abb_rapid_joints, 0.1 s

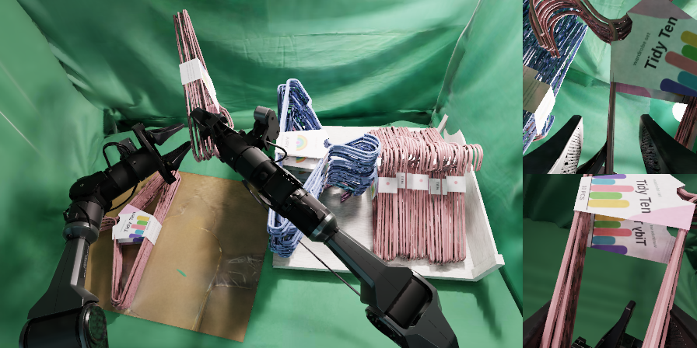R joints 47 123 -128 -25 11 101, 446 167 406, 71 70 -2, 12 -15 -98, 67. L joints 12 94 -78 -91 58 -10, 457 230 356, 73 -68 -7, 32 25 91, 40. Camera 2 3 910, 54 8 -84, 3 -100 -8
T_ROB_R: MoveAbsJ [46.7,122.8,-127.6,-24.9,11.0,100.6], vmax, fine, tool0;
T_ROB_R: g_MoveTo 66.6;
T_ROB_L: MoveAbsJ [11.7,94.0,-77.8,-90.9,57.6,-10.3], vmax, fine, tool0;
T_ROB_L: g_MoveTo 39.9;

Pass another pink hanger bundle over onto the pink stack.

T_ROB_R: MoveAbsJ [46.9,123.6,-127.4,-25.3,12.0,101.3], vmax, fine, tool0;
T_ROB_R: g_MoveTo 25.9;
T_ROB_L: g_MoveTo 39.6;
